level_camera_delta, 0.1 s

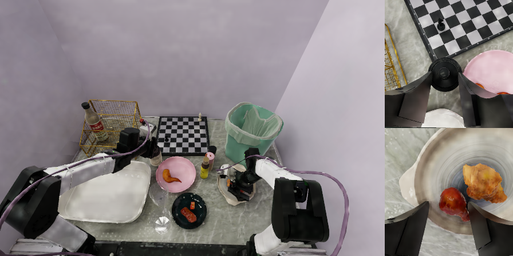R 236 774 346, -33 94 7, 28 3 96, 66. L -181 671 517, 36 51 78, 91 0 -42, 43. Camera 803, 2 71 70, 100 -2 0

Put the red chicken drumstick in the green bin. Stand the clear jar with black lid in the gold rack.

R504507503501501499496 L500513499499499501495
